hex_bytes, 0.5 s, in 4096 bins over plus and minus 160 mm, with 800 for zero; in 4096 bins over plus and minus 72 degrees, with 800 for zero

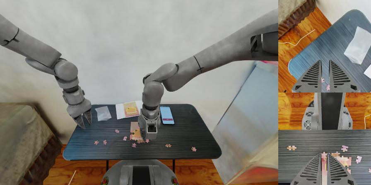R 52 552 335, 0 100 0, -100 0 -1, 17. L -285 516 396, 0 100 0, 63 0 77, 24. Base. Camera 576, 1 59 81, 100 -1 0

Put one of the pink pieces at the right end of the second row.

80680B81C7FD7FF7FEBCD800800800800800800CCD800800800
